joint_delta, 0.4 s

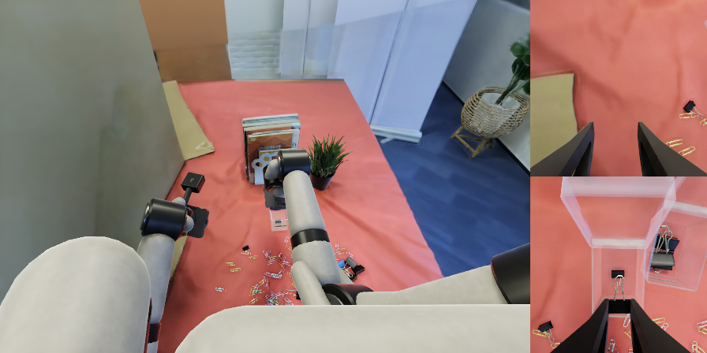R joints 11 -31 -16 -95 -28 81 3, 530 15 103, 33 5 -94, 11 -99 -2, 17. L joints 23 21 4 -139 -16 75 -36, 459 232 124, 53 -15 -84, -26 -96 0, 35. Torso joints 709. Base. Camera 65 61 693, 70 0 -71, 0 -100 0

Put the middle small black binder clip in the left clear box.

R496490515525499470502486 L500500500500500500500499 B500500500
